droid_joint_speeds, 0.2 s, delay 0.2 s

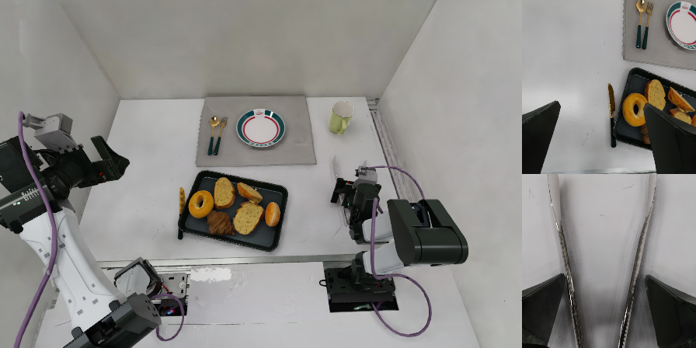R joints -1 85 4 55 10 5, 298 -341 20, 87 -19 -44, -22 -98 0, 87. L joints 36 54 70 -53 38 7, 249 362 311, 87 -11 -49, 3 -97 26, 86. Camera -107 2 856, 50 -3 -87, -3 -100 1

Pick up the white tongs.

[0.00, 0.08, -0.04, 0.16, 0.00, 0.00, 0.24, 0.00, 0.00, 0.00, 0.00, 0.00, 0.00, 0.00]
